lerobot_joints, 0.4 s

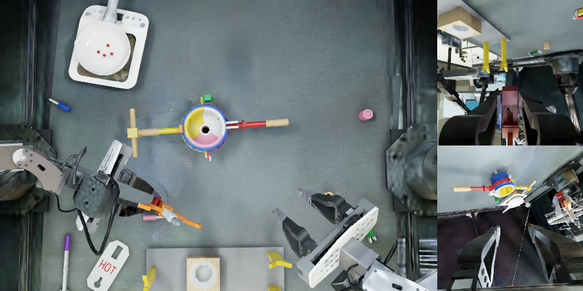R joints 36 -15 28 -53 69 -64, -54 -113 245, 47 61 -63, -56 76 32, 43. L joints 6 -28 54 102 -27 -87, -56 118 193, -36 -80 -48, 91 -42 1, 17. Camera 0 7 849, 7 0 -100, 0 -100 0
{"right_j1.pos": 36.1, "right_j2.pos": -15.2, "right_j3.pos": 27.9, "right_j4.pos": -53.3, "right_j5.pos": 69.2, "right_j6.pos": -64.1, "right_grip.pos": 72, "left_j1.pos": 6.1, "left_j2.pos": -28.1, "left_j3.pos": 53.6, "left_j4.pos": 102.3, "left_j5.pos": -27.1, "left_j6.pos": -87.1, "left_grip.pos": 27}

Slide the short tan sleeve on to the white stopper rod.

{"right_j1.pos": 27.1, "right_j2.pos": -13.0, "right_j3.pos": 27.6, "right_j4.pos": -35.0, "right_j5.pos": 75.6, "right_j6.pos": -42.4, "right_grip.pos": 72, "left_j1.pos": 6.5, "left_j2.pos": -28.5, "left_j3.pos": 54.7, "left_j4.pos": 103.9, "left_j5.pos": -27.6, "left_j6.pos": -88.1, "left_grip.pos": 3}
